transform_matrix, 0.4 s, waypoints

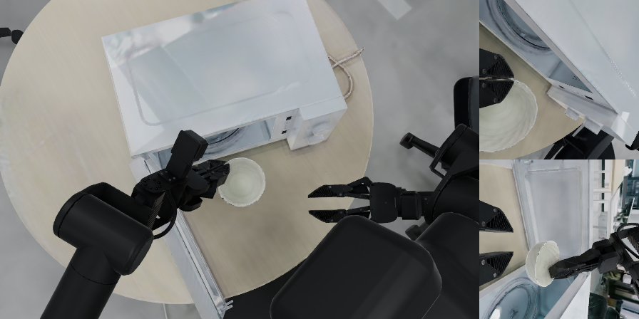R 174 -140 219, 64 67 -37, 75 -64 15, 26. L 351 -48 204, -2 -65 -76, -97 -17 17, 5. Camera 184 55 1097, 17 -16 -97, -67 -74 0
right matrix: 0.130 0.753 0.645 0.174 0.376 -0.639 0.671 -0.140 0.918 0.155 -0.366 0.219; gripper: 0.026
left matrix: 0.238 -0.971 -0.018 0.351 -0.738 -0.169 -0.653 -0.048 0.631 0.169 -0.757 0.204; gripper: 0.005

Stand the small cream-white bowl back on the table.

right matrix: 0.130 0.752 0.646 0.174 0.375 -0.640 0.670 -0.140 0.918 0.155 -0.366 0.219
left matrix: 0.234 -0.972 -0.009 0.378 -0.737 -0.171 -0.654 -0.010 0.634 0.160 -0.757 0.290; gripper: 0.000
